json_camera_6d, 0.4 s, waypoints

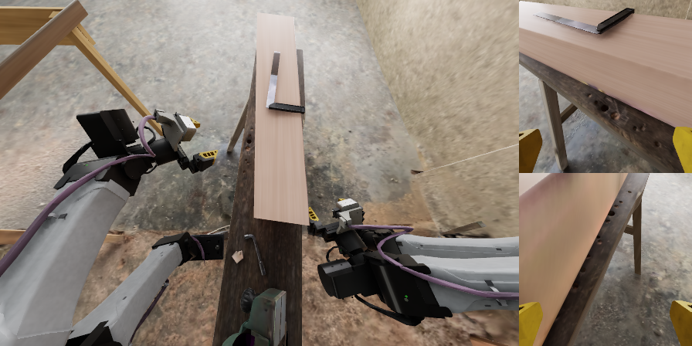R 203 103 442, -19 -66 73, 96 -26 2, 92. L -154 -96 410, 72 -41 56, 57 81 -14, 94. Camera 565, 3 -32 -95
{"right": {"position": [0.203, 0.103, 0.442], "rotation": [-0.180, -0.708, -0.683, 0.964, -0.264, 0.020], "gripper": 0.092}, "left": {"position": [-0.154, -0.096, 0.410], "rotation": [0.400, -0.419, -0.815, 0.566, 0.812, -0.139], "gripper": 0.094}}

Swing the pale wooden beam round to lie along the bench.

{"right": {"position": [0.172, 0.102, 0.423], "rotation": [-0.077, -0.713, -0.697, 0.967, -0.224, 0.123], "gripper": 0.094}, "left": {"position": [-0.154, -0.096, 0.410], "rotation": [0.400, -0.419, -0.815, 0.566, 0.812, -0.139], "gripper": 0.094}}
